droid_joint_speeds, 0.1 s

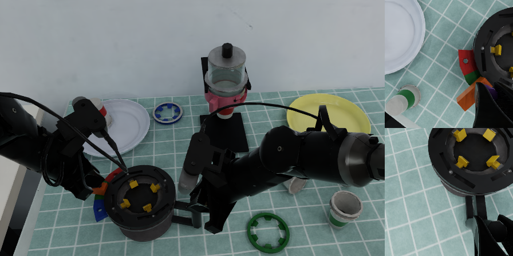R joints 40 116 -73 42 28 -68, 307 68 86, 12 60 -79, 98 -21 -1, 18. L joints 0 97 -54 -27 41 70, 342 247 115, 25 -34 -91, -79 -62 1, 13. Camera 17 49 586, 68 4 -73, 1 -100 -4

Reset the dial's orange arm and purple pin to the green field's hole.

[0.00, 0.00, 0.00, 0.00, 0.00, 0.00, 0.96, -0.02, 0.04, 0.02, -0.03, -0.05, 0.02, 0.97]
